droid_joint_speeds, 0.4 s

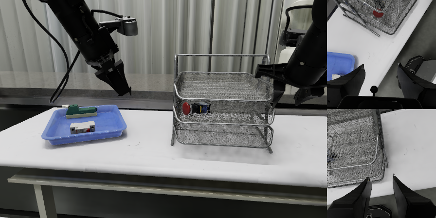R joints 9 66 -43 -10 31 27, 305 -268 175, 66 0 -75, -14 -98 -12, 39. L joints -31 77 -61 -9 50 34, 270 94 202, 37 -34 -86, -84 -52 -16, 57. Camera -172 -61 283, 95 12 -29, 13 -99 0

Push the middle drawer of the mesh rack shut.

done
